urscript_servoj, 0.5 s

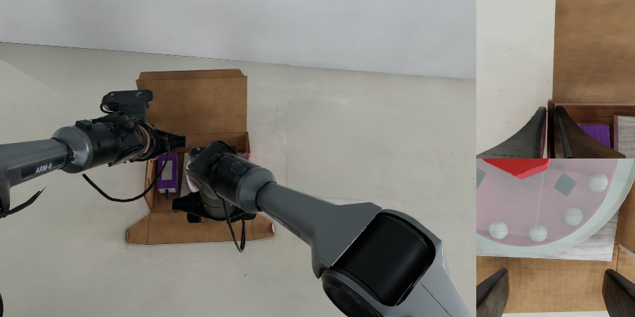R joints 51 127 -94 -6 57 46, 302 33 31, 11 -2 -99, 12 -99 3, 69. L joints -22 111 -62 40 23 -63, 424 195 64, 51 7 -86, 13 -99 0, 5. Camera 21 -21 713, 51 5 -86, 9 -100 0
servoj([0.8854, 2.2101, -1.6342, -0.0993, 0.9911, 0.8072]) # right
rq_move(79) # right
servoj([-0.3851, 1.9307, -1.0756, 0.7012, 0.3954, -1.0989]) # left
rq_move(242) # left

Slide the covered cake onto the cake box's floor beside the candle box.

servoj([0.9107, 2.1892, -1.6011, -0.1090, 0.9517, 0.8218]) # right
rq_move(77) # right
rq_move(255) # left
